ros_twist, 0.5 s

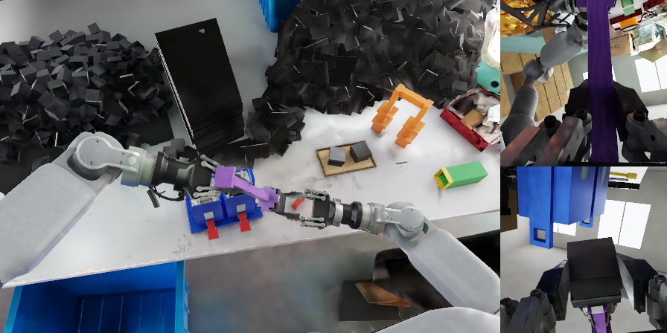R 416 -105 161, 44 90 4, -87 43 -23, 44. L 419 -20 302, -33 -88 -33, 87 -42 25, 18. Camera 119 69 941, 47 -15 -87, -30 -95 0

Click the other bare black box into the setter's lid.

right_twist: {linear: {x: 0.001, y: 0.006, z: 0.008}, angular: {x: 0.01, y: -0.01, z: 0.01}}
right_gripper: {position: 0.031}
left_twist: {linear: {x: -0.002, y: 0.000, z: 0.001}, angular: {x: 0.00, y: 0.00, z: 0.00}}
left_gripper: {position: 0.003}
